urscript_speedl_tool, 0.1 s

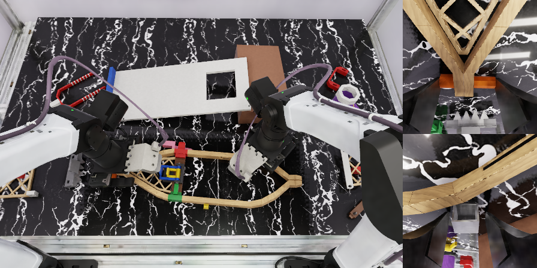R 192 707 320, 0 100 0, -73 0 68, 49. L -205 704 251, 23 97 -1, -7 0 -100, 71. Camera 724, 1 89 45, 100 -1 0

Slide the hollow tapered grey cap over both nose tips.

speedl(in_tool([-0.003, 0.009, -0.002, -0.03, -0.01, 0.00]), a=5) # right
rq_move(109) # right
speedl(in_tool([0.000, 0.000, 0.000, 0.00, 0.00, 0.00]), a=5) # left
rq_move(92) # left
